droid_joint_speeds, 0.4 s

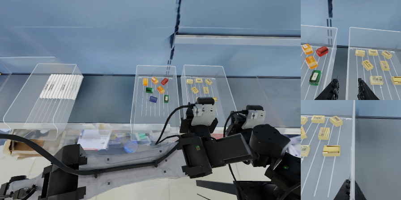R joints 37 62 5 28 34 17, 271 -320 70, 92 -2 -40, -2 -100 2, 4. L joints -79 146 130 -35 -70 -53, 265 -136 153, 96 -4 -27, -2 -100 8, 23. Camera 57 9 567, 48 0 -87, 1 -100 0

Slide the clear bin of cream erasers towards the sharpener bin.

[0.00, 0.00, 0.00, 0.00, 0.00, 0.00, 0.98, 0.00, 0.03, 0.05, -0.04, 0.00, -0.02, 0.76]
